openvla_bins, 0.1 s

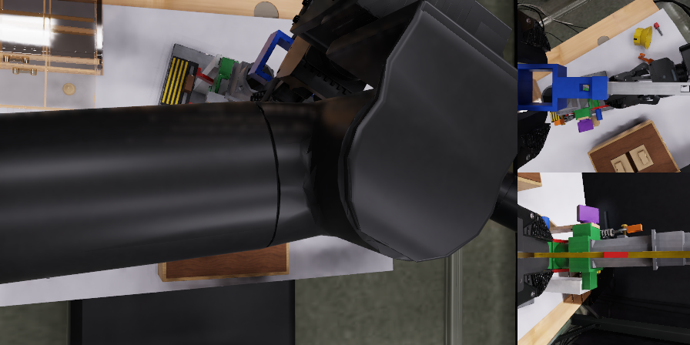R 7 -91 730, -97 -22 -6, 21 -97 11, 6. L 24 -112 504, -26 -13 96, -49 87 -2, 50. Camera 876, 30 -4 -95

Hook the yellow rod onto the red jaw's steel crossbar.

128 128 128 128 128 128 0 125 129 129 126 126 114 24
